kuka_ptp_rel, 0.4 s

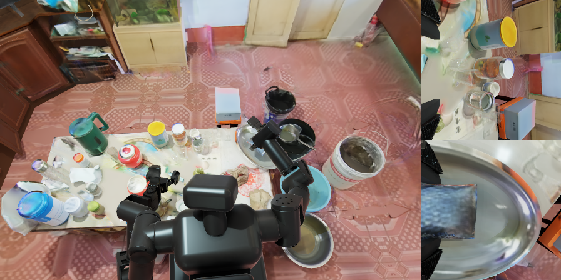R joints -44 -32 38 -81 7 76 50, 550 -315 58, 26 8 -96, 59 -80 9, 72. L joints 22 17 18 -162 47 79 17, 368 211 223, 80 -16 -58, -19 -98 1, 82. Camera -123 16 1335, 50 -3 -87, -10 -100 -2

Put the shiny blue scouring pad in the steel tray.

R: PTP_REL {A1 1.61, A2 1.59, A3 -2.33, A4 4.26, A5 -0.10, A6 -3.65, A7 -2.51}
R: GRIP(57.5)
